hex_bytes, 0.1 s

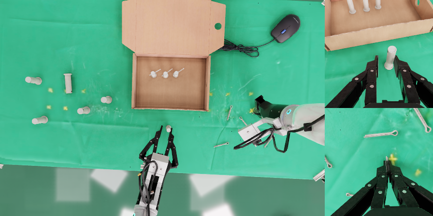R 296 859 -46, 0 100 1, -59 0 81, 2. L -1 837 -107, 21 59 78, 97 -1 -26, 27. Camera 871, -1 100 -4, 100 1 0

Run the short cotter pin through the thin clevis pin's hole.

81C80F78C7FD81A822FFF8097F17D07F7822816BE9
